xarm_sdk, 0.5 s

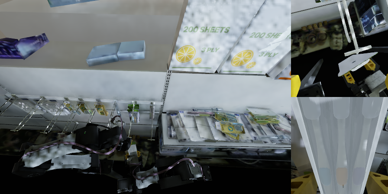R 78 78 50, 92 24 -30, 26 -97 2, 52. L 107 137 238, 38 -22 -90, -26 -96 13, 94. Camera -99 -8 882, 62 2 -79, 5 -100 1
right.set_servo_cartesian([78.3, 77.7, 49.6, 175.7, -72.8, 19.0])
right.set_gripper_position(466)
left.set_servo_cartesian([106.6, 137.1, 238.2, 171.9, -24.7, -11.9])
left.set_gripper_position(850)

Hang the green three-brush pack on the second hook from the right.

right.set_servo_cartesian([95.4, 87.0, 57.2, 177.5, -73.7, 14.2])
right.set_gripper_position(99)
left.set_servo_cartesian([106.8, 137.2, 238.3, 171.9, -24.8, -12.0])
